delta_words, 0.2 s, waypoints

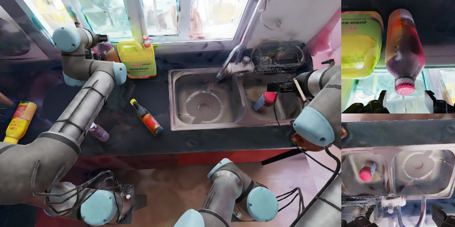R 376 575 342, -3 89 46, -100 -3 -1, 87. L -352 661 672, -4 70 71, -100 -2 -4, 65. Camera 987, -2 92 40, 100 2 0

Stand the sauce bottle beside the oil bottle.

L right 1 up 8 near 10 tipaway 0 open 1
